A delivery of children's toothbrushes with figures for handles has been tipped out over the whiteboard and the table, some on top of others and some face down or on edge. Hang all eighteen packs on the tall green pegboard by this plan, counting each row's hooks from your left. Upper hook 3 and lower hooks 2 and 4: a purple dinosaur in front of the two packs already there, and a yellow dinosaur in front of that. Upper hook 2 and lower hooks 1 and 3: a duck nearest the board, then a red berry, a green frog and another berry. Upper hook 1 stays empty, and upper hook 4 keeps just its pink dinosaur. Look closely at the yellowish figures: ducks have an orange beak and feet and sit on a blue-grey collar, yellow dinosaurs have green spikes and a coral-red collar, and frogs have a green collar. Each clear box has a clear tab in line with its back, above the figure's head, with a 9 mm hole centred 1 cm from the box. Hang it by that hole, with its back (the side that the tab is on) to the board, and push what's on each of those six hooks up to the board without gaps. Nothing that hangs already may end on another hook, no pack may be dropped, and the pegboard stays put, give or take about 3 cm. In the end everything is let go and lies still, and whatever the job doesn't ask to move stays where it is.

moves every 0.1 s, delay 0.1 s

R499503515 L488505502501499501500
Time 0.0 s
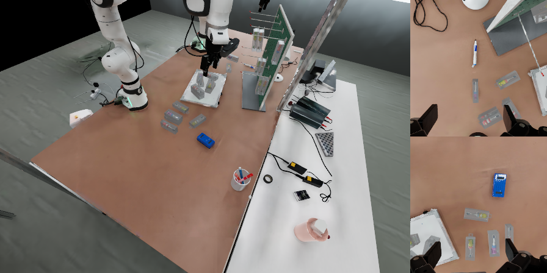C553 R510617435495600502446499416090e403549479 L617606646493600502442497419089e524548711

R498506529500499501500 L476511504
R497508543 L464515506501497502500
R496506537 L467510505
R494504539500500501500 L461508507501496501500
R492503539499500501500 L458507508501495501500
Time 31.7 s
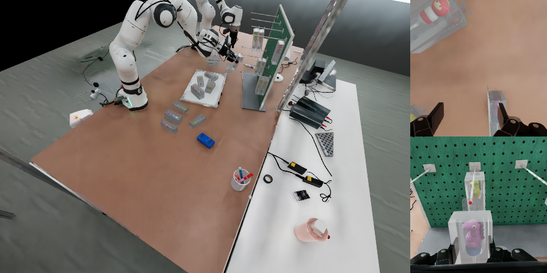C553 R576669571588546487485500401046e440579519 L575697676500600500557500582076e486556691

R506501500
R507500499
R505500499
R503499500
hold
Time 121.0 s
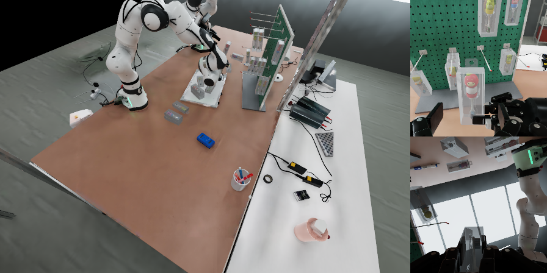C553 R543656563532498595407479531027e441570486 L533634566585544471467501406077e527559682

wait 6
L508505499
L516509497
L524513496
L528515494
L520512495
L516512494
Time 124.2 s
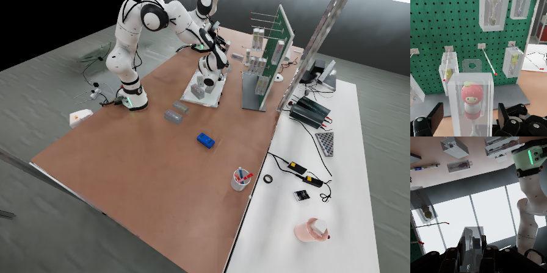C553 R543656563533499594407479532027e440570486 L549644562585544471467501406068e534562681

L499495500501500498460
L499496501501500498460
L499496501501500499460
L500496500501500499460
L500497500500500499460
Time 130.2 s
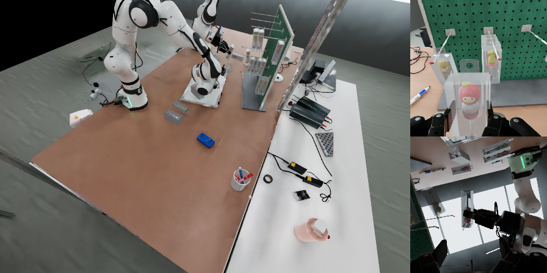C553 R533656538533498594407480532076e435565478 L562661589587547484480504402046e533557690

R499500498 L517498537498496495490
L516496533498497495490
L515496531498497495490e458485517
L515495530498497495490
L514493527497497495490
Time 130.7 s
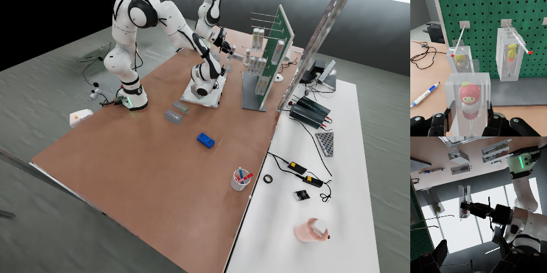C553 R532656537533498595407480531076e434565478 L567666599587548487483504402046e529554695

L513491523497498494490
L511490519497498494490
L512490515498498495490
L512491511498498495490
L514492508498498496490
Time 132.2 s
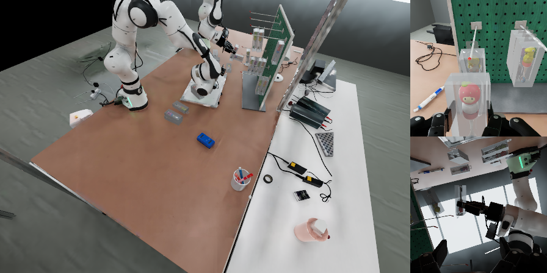C553 R532656537532498595407480531076e434565478 L573667605588546488485503401046e525552697

L501493502
L500493501
L499495500
L499498500
hold
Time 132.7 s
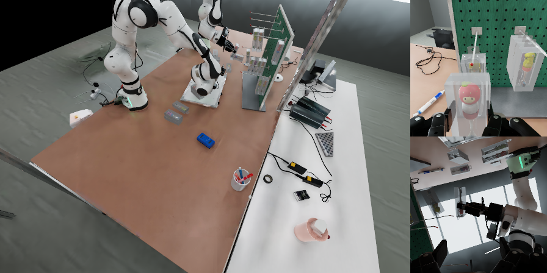C553 R532656537532498595407480531076e434565478 L574665605589544487485503401046e522551697

L500503500
L500503500
L500503500
L499503500
L499503500
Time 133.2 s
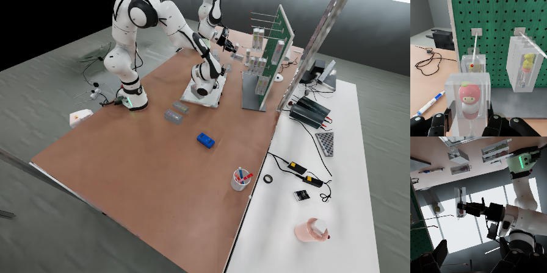C553 R532656537532498595407480531076e434565478 L574665605589543487484502401046e521551698

L499502500
L499502500
L499502500
L499502500
L499502500
L499502500
L499502500
L501504499
L504505499
L505506499
L506506499
L506506498
L506505497
L505504496
L505503495
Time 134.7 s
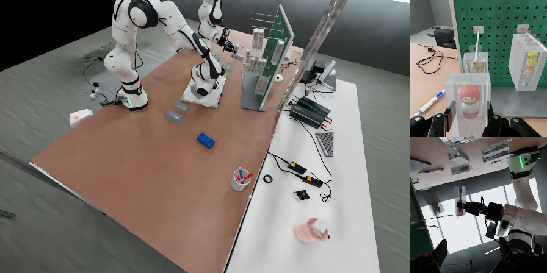C553 R532656537532498595407480531076e434565478 L575666606589544488485503401046e522551697

L505502494
L505502494
L506501493
L506501493
L506501493
L506500492
L506500492
L506500492
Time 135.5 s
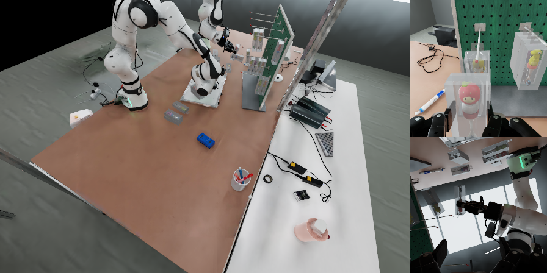C553 R533657537532498595407480531076e435565478 L576667607588545489486503401046e523551697

L506500492
L504502493
L503503495
L501503497
hold
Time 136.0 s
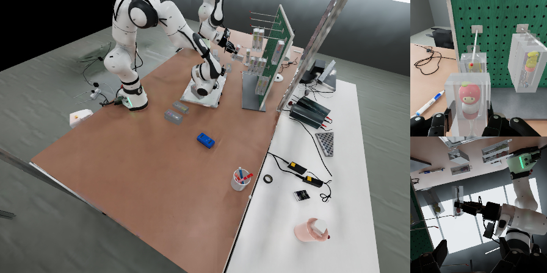C553 R533657537532498595407480531076e435565478 L577667605589544488485503401046e526552696

L500499500
L500497500
L500497500
L500497501
L500497501
L501497501
L501497502
L501497502
L501497501
L501497501
L501497501
L501497501
L501497501
L500497501
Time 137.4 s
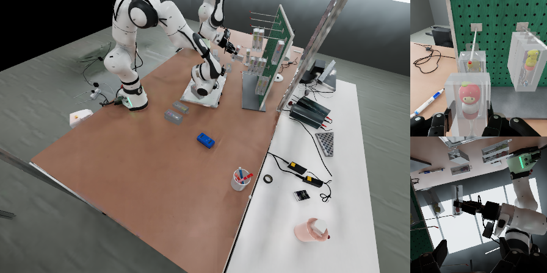C553 R533657537532498595407480531076e435565478 L577668604589545488485503401046e528553696

hold
hold
L499501501
L498502502
L498503502
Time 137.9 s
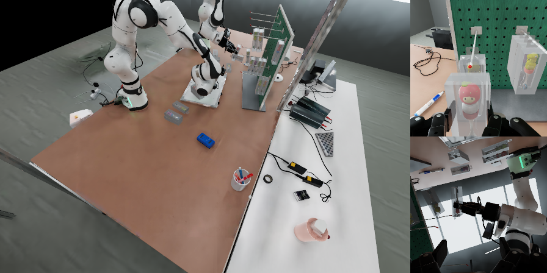C553 R533657537532498595407480531076e435565478 L578667604589544487485502401046e527552696

L498503502
L499502502
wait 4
L501500500
hold
L502500500
L502501500
L503501500
L503501500
L503501500
L503502499
L503502499
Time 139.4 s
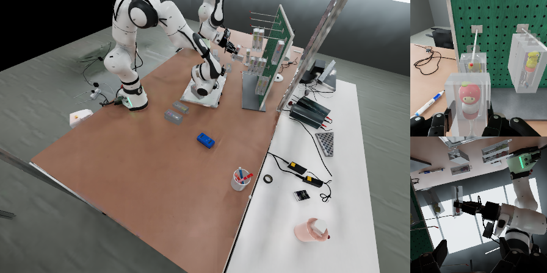C553 R533657537532498595407480531076e435565478 L578667605589544488485503401046e527552696

L503502499
L502502498
L502502498
L502502498
L502502497
L502502497
L502503497
L501503497
L501504498
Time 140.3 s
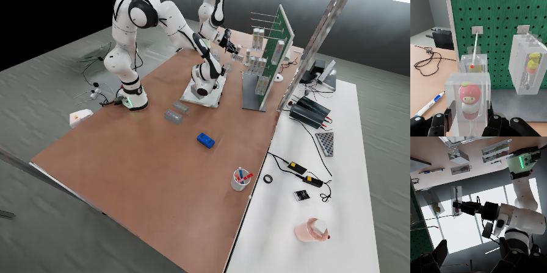C553 R533657537532498595407480531076e435565478 L579667605589543487485503401046e527552696

L501505498
L501505498
L501506498
L502506498
L503507498
L503508498
L504509498
L505509498
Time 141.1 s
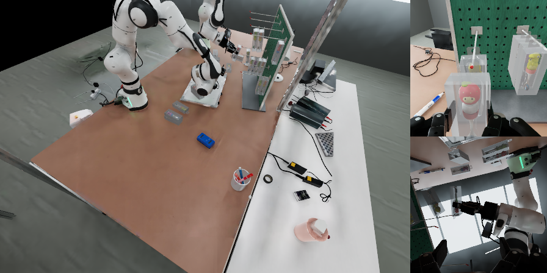C553 R533657537532498595407480531076e435565478 L579667605589543487484503401046e527553696

L506510498
L506510498
L507510498
L507509497
L507508497
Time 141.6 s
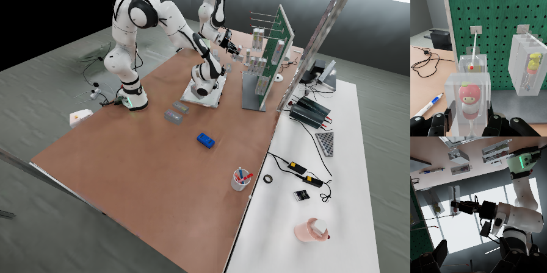C553 R533657537532498595407480531076e435565478 L581668605589543486483503401046e529553696

L508507497
L507507497
L506506497
L506506497500497501490
L505506497
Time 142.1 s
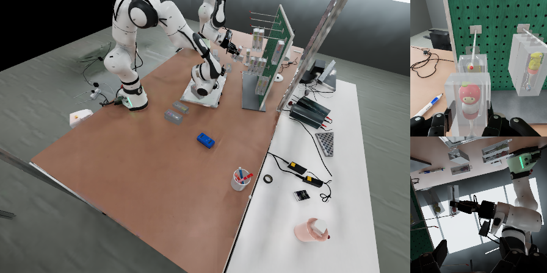C553 R533657537532498595407480531076e435565478 L582669605589543486483503402046e530553696

L505505497
L505505497
L504505497
L502504498
L499504498
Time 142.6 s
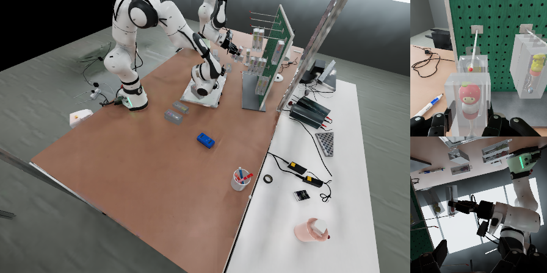C553 R533657537532498595407480531076e435565478 L584669604589543488485503401046e532554695

L497502499
L496500499
L497499499
L497499499
L498499500
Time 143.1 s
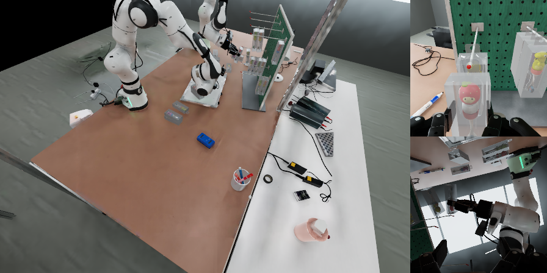C553 R533657537532498595407480531076e435565478 L584671604589544489486503401046e535556694

hold
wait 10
R497503501494499494500 L513499500500501496490
R494507502489498488500 L526498498499501491490
R490510504484496483500 L540500497498501484490
R486511506481493480500 L547505496497499479490
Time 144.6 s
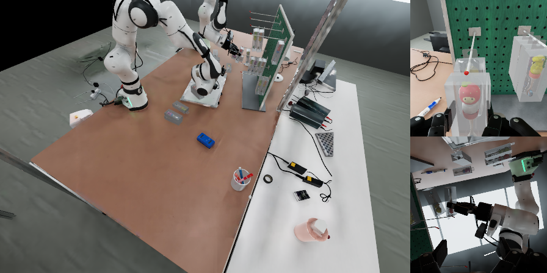C553 R533658538533501594407485533076e434565478 L587669603591539486483504401046e536556693

R486506504484493484500 L534507494497498484490
R484506504484491484500 L520507494497497490490
R483508504483489482500 L511506495497496496490
R481512506482487480500 L507503496497497498526
R482513507482485479500 L504502496497498499526
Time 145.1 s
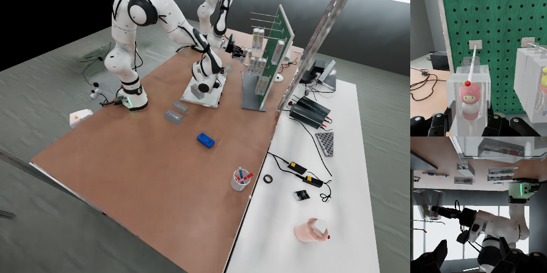C553 R530662541527512596404508526076e433564480 L596670603596525485483506402046e543561689

R483512508483484480500 L488502498497498499526
R485512507484483480500 L472504501498498499520
R488509504487486484500 L467506501499499500507
R489509503488485484500 L465500515500500503500
R488510503488484483500 L468494530500501506500
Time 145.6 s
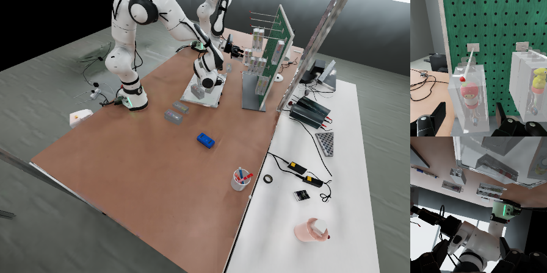C553 R525666545515524596405530507076e433563483 L591670601596522484483503402071e542561687

R490509501490486485500 L478490534500501506500
R491510502491485485500 L486475539500499502500
R490511502491484484500 L490462543501497497500
R492511501492485485500 L491462539501497496500
R492513502492484485500 L487458536501498495500
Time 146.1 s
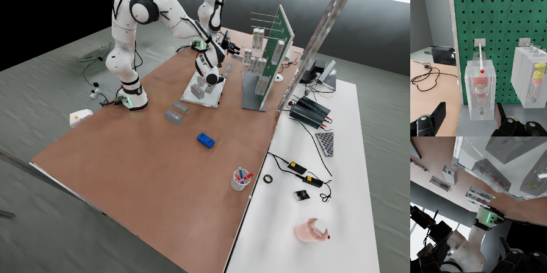C553 R521669548505532595411545489076e433563484 L584666608594528484482502402071e531555694

R492515503492482484500 L486455535501498495500
R494515502493484486500 L488458532501498494500
R494516503493483485500 L487454534502498494500
R494517503493482484500 L484453536502499495500
R495516502494484485500 L485459533501499496500
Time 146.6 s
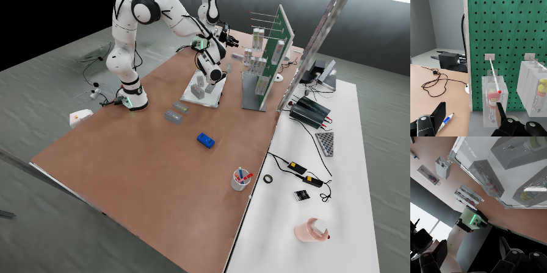C553 R518671550495539592422557472076e434564486 L580655616595527485484502401071e503549704

R495516503495482484500 L490467526500499496500
R493517503494480482500 L494479519500499496500
R492518504494478480500 L497492515
R492518505495477479500 L500500513
R493517506495476479500 L500503511502498502500
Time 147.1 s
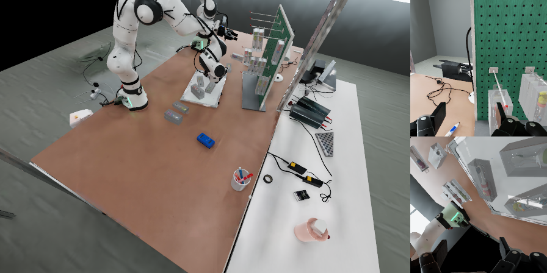C553 R515675553485546587442567455076e435565488 L576645621596522484483502401071e484551714

R493517505495476478500 L500503510501498502500
R494517504496476478500 L500500508
R494516504496476478500 L500497506
R494516503496476478500 L499496503
R494516503496477478500 L499496502
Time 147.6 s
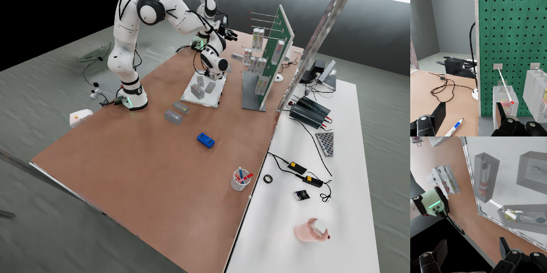C553 R511679557476555580473575440076e436566491 L577646623596524486485503401071e483551715

R494515503496477478500 L499498501
R494515502496477478500 L499500500
R494513502496477478500
R493511501496477477500 L499502499
R493510500495477477500 L499502499
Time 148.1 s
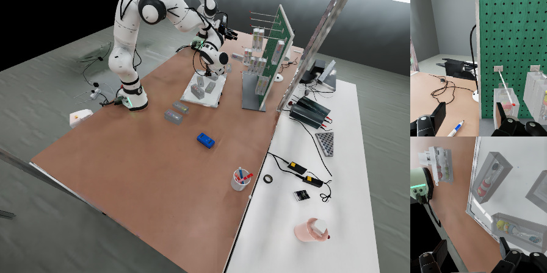C553 R509683560473565571508575435076e435566494 L577645624596523486485503401071e481552716

R492508499495477477500 L500502499
R490507498494477477500 L500502499
R487506497494477477500
R486505496493477478500
R485505495492477478500
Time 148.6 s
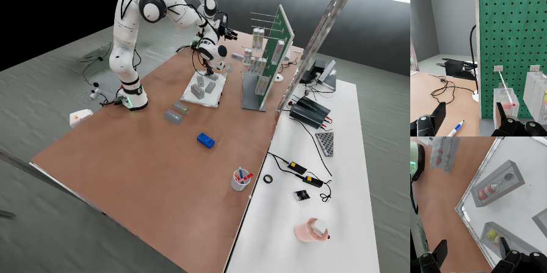C553 R509687564475575561542565437076e434565497 L576645624596523486485503401071e481552716

R485504494492477478500
R485504493491477478500
R485504493490476479500
R486504492490476479500
R487504493489476480500
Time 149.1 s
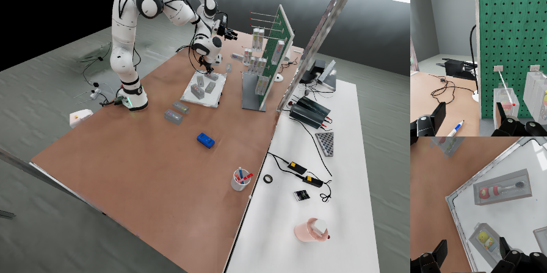C553 R506690566482586549570546445076e429562500 L576645624596523486485503401071e481552716

R488504492489476481500
R488503492488475482500
R489503492488475483500
R490503491487474484500
R491503491486474485500
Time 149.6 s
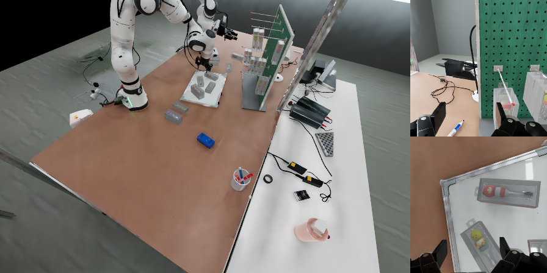C553 R503692567491594533590522462076e425560503 L576645623596523486485503401071e481552716

R492503490486474486500
R493504489485474488500
R494505488485474490500
R495506487485475491500
R497504488489482494500 L501498499
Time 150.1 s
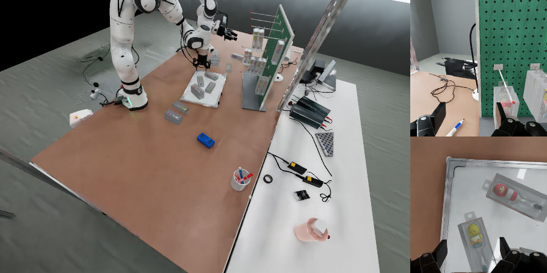C553 R501695568497599516599504489076e423560507 L576646624596524486485503401071e481551716

R498506488490485496500 L501498499
R500508488491487498500 L500498498
R501510487490487499500 L500498498
R500513488490487500500 L500499498
R501512490491488500500
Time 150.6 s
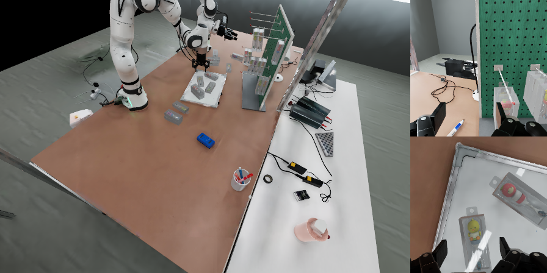C553 R500696567500600507600499504076e422560508 L576646623596523486485503401071e481551716

R503509491493491501500
R505505492495493501500
R507503492495495501500
R507502491496495500500
R507502491496495500500
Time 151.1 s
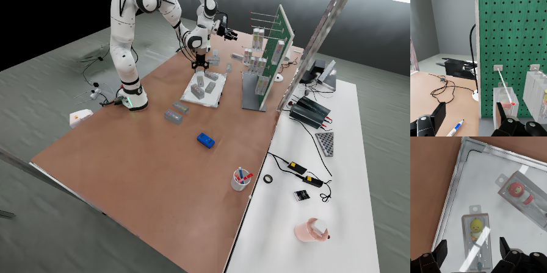C553 R499698567500600503600500509076e423561510 L576646623596523486485503401071e481551716

R505502493497496500500
R503502496498497501500
R501501499
hold
hold
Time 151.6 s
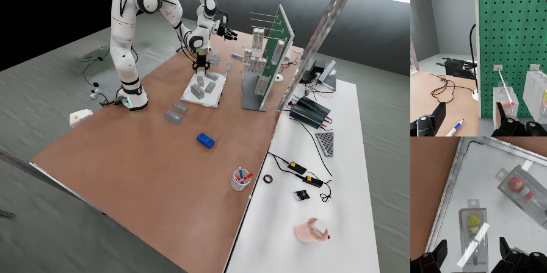C553 R500699565499600500599501513076e424561510 L576646623596523486485503401071e482551715

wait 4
R498512500
R496522500500499500500
R496526500
R498529501
R500527502
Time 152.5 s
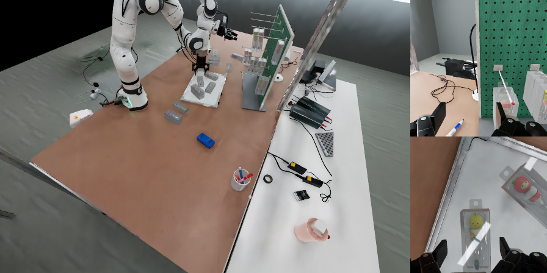C553 R499703564498600499599502514076e426563511 L576646623596523486485503401071e482551715

R501523502
R502518502
R503514503501501497500
R503512503501501497500
R503509503501501498500
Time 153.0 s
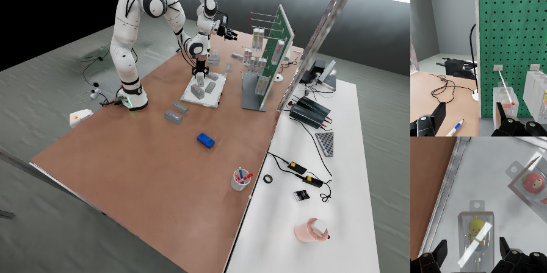C553 R499711564498600499599503515076e430566513 L576646623596523486485503401071e482551715

R502509503502502498500
R503510503502502498500
R503510504502502498500
R503508503501502498500
R503506503501502498500
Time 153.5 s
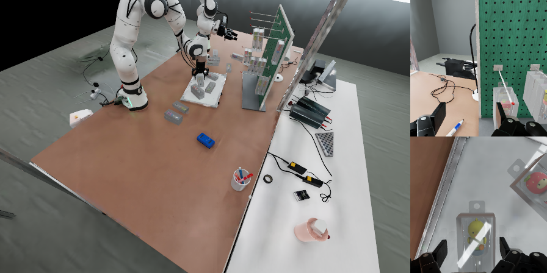C553 R498713564498600499599502516076e431567514 L576646623596523486485503401071e482551715

R504504504501502498500
R504502504502502498500
R503502504502502498500
R503502504502502498500
R502502503501502498500
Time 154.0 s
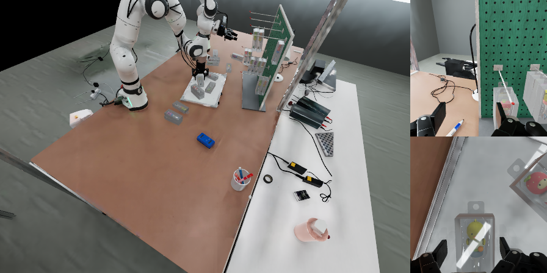C553 R499714564498600499599502516076e431568514 L576646623596523486485503401071e482551715

R500502502
R499501501500501499460
R499500500500501500460
R498499499500500500460
R499499499500500500460
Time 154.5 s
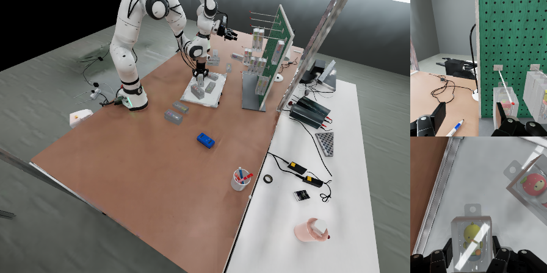C553 R500715565500600500599500514052e432568514 L576646623596523486485503401071e482551715

R498500499500500500460
R498500499500500500460
R498500499500500500460
R498500499
R498500499
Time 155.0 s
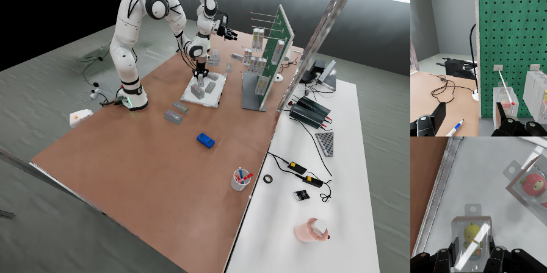C553 R500715565500600500599500514046e431568514 L576646623596523486485503401071e482551716

R498500499
R498500499
R498500499
R498500499
R498500499
R498500499
R498500499
R498500499
R498500499
R498500499
R498487499 L488506506501499506500
R498475499 L475513511501497512500
R498470499 L471515514502497513500
R501457499500504497490 L466517518502496514500
R502448498500508494490 L465518523502495514500
R503444497500511492490 L466519525502495515500
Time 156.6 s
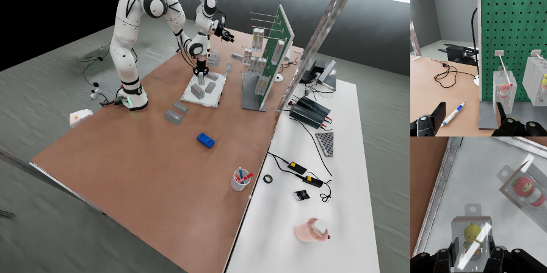C553 R501709566503600501599497512046e429566513 L569651625593536489488502401071e482551719

R504442495500512492490 L465519525502496515500
R507442494501513492490 L464518524501496515500
R510443494502514492490 L463518524500496515500
R513444494503515492490 L462518523500497515500
R514445495503515492490 L462518522499498516500
